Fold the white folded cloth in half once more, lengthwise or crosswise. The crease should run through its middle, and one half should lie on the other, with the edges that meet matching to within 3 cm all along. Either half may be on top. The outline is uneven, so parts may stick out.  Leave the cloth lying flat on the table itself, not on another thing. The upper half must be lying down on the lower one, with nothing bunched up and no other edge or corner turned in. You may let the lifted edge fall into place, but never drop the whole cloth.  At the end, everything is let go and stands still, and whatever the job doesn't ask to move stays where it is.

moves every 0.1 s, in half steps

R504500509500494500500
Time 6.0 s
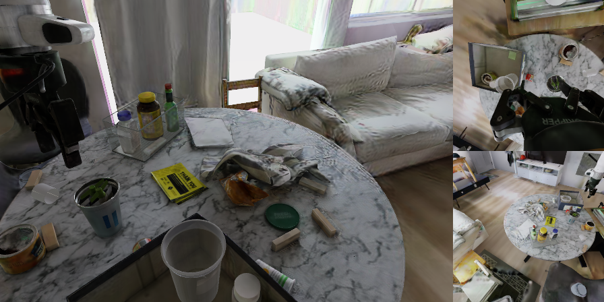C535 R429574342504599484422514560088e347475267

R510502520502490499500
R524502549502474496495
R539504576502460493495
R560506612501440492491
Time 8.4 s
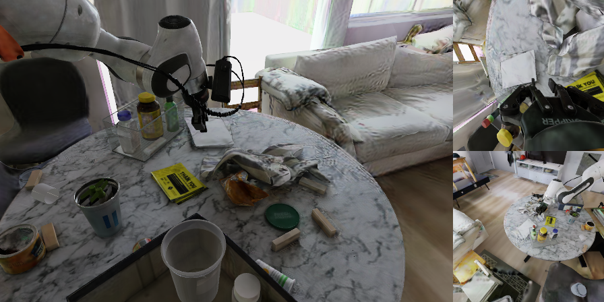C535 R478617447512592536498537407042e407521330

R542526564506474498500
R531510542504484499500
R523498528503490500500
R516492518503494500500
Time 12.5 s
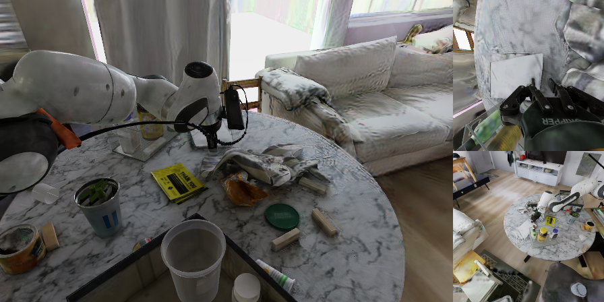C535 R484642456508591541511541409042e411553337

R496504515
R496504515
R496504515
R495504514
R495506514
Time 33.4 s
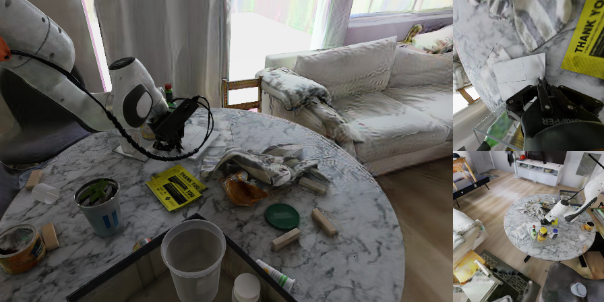C535 R456641447530592526444539426009e393523342

R493488490
R493488490
R493488490
R493488490
R493488490
R494490489
R496492491
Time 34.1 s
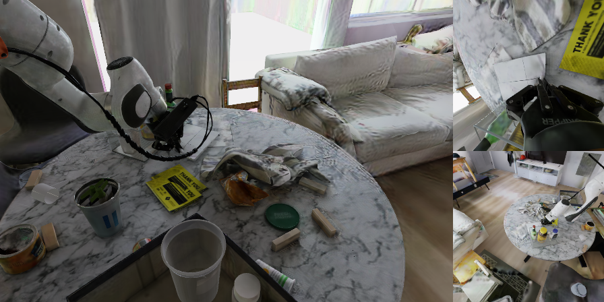C535 R455640447530592527445539426009e392521341

R498496494
hold
hold
hold
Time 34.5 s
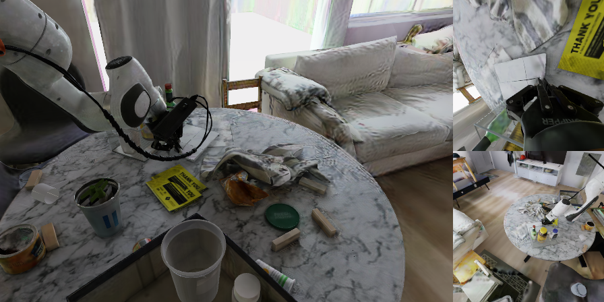C535 R455640446530592527445539426009e392520341

hold
hold
R501504502502498499491
R501508502502494499491
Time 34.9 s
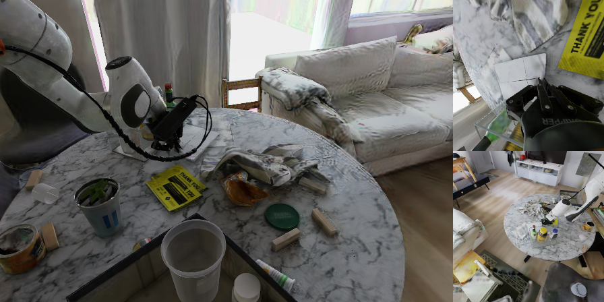C535 R455640446530591527445540427009e393520341

R500512500500492500514
R500514500500490500500
R501512502500490500517
R502510503499492498516
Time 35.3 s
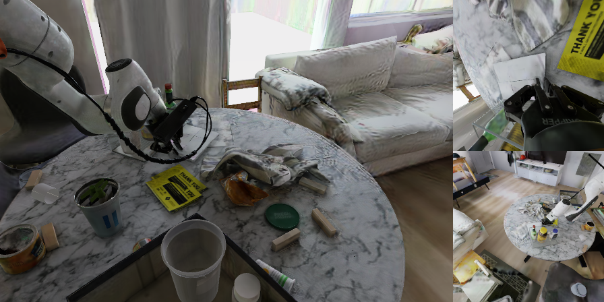C535 R455640446529591528446540426023e394520340

R504510505499494498506
R504508505499494498500
R502508506499494498500
R504508505
R504508505
R504508505
R504508505
R504508505
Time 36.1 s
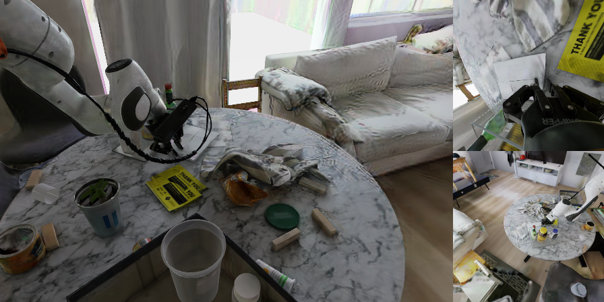C535 R455641446529591528448540425026e394520340

R504508505500496500513
R504508505500498500513
R504506505500500500511
R502504506
